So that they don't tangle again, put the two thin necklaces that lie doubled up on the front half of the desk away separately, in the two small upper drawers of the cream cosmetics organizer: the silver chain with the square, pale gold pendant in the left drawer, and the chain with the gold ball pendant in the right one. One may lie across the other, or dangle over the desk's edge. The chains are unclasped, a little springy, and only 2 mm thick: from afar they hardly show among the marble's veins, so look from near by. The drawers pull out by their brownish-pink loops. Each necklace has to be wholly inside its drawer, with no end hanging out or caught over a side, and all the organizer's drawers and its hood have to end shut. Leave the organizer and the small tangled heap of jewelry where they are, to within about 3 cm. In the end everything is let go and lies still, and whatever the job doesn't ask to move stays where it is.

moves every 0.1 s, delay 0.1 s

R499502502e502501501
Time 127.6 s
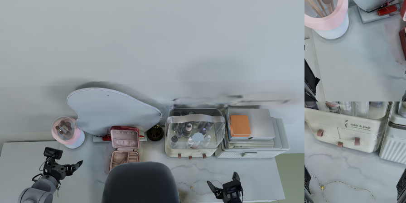C563 R571773304472521594596504528121e563738174 L402776321520562576597496478121e416762201

R498506509499501500500e509503504
R495512517498502501500e519506507
R490518522497502501500e527508511
R487523524496502501500e532509515
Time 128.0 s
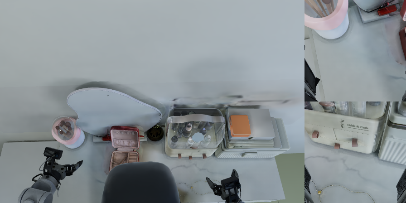C563 R570777309475523594597505524121e568739176 L402776321520562576597496478121e416762201

R484527523494501500500e535509519
R483531520492501499500e536507521
R484532515492501498500e535505523
R486531510492501497500e532503522
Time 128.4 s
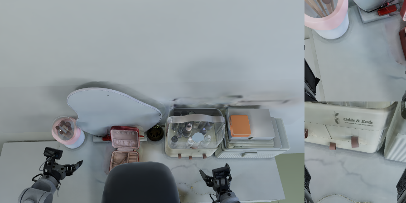C563 R566789318481532593598505519121e581742183 L402776321520562576597496478121e416762201

R490528505492501496500e527501520
R493522502493500496500e521500516
R495514501496500498500e513500510
R497505500e505500505
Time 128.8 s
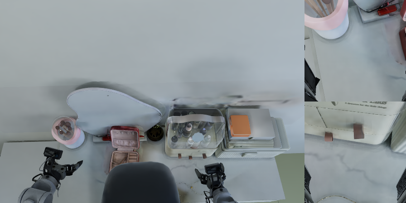C563 R563799320485542590599502516121e591743190 L402776321520562576597496478121e416762201

R498501500
hold
hold
hold
R498503507499500500460
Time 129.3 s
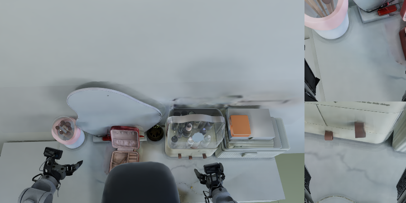C563 R563800320485542589599502516121e592743192 L402776321520562576597496478121e416762201

R498505515499499500460
R498505520500499500460
R498505520500499500460
R498504521500500500460
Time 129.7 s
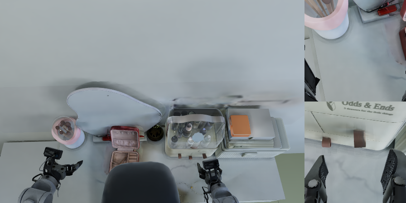C563 R562802326484543589599502516069e592747197 L402776321520562576597496478121e416762201

R499503522500500500475
R500501514501500500460
R500500505501500500462
R499501500500500500477
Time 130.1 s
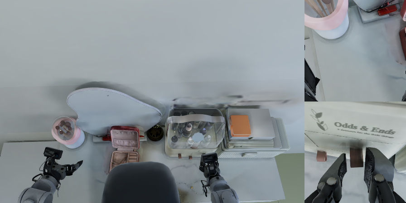C563 R562802333485543589599502516021e592752202 L402776321520562576597496478121e416762201

R499501499499499500484
R498501499500499500484
R499501499500500500484
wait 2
R499501495
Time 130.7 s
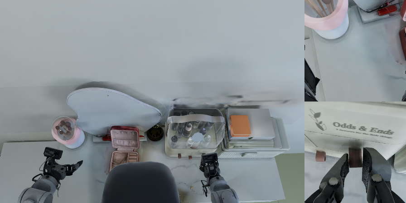C563 R562802333485543589599501516018e592751202 L402776321520562576597496478121e416762201

R499501490
R499501478
R499501469
R499501465
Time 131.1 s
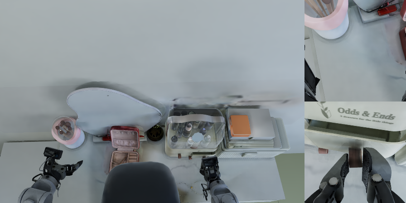C563 R562802327485542589599501516017e592748198 L402776321520562576597496478121e416762201

R499501467
R500501473
R500501478
R500501482
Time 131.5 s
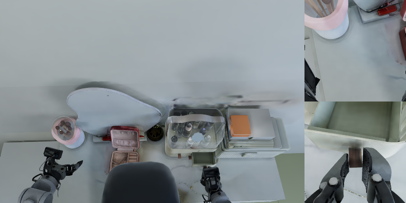C563 R562802316485542589599501516017e591741189 L402776321520562576597496478121e416762201

R500501485
R500501487
R500501489
R501501491
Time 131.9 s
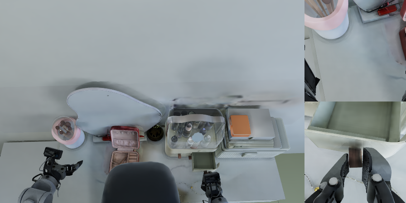C563 R562802310485542589599502516017e590737186 L402776321520562576597496478121e416762201

R501501492
R500500493
R501500493
R501501493
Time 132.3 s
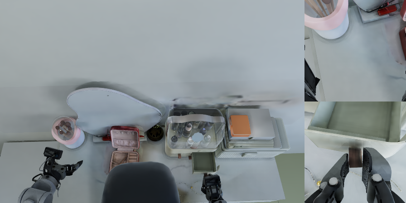C563 R562802307485543589599502516017e590735184 L402776321520562576597496478121e416762201

R501501496
hold
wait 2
R502500499499500500522
R502500499499500500522
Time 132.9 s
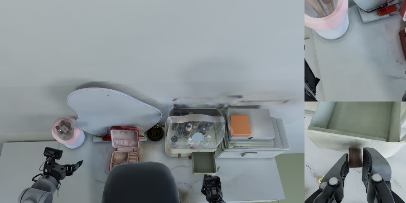C563 R562803306484543589599502516019e590733183 L402776321520562576597496478121e416762201

R502498486500500500517
R501494473
R499500477495495497500
R498504488491490493500
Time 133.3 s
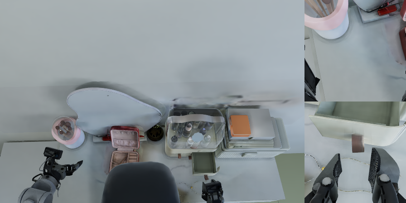C563 R562802299483544588598502518038e590728181 L402776321520562576597496478121e416762201

R497502496491488492496
R496503497491488492500
R496502497491487492494
R495502497491487492500
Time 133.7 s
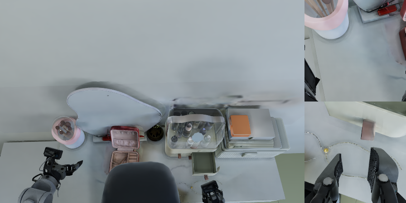C563 R560805296476559577594495534034e597724184 L402776321520562576597496478121e416762201

R495502497491488493500
R495502497491488493500
R496502497491487492495e514501516
R495502498491487493495e514502517
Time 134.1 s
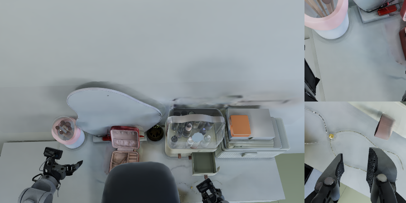C563 R557808293470572562586491551030e604722191 L402776321520562576597496478121e416762201

R496501500492488493495
R496501499492488492500
R495501499492488492500
R494501499491487493500
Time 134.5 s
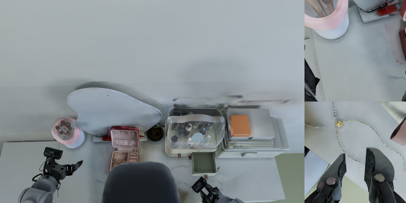C563 R556811291470583546575490566025e610722200 L402776321520562576597496478121e416762201

R493502498491487493494
R495503498492487493494
R496501499495492496500
R498501500496493496500
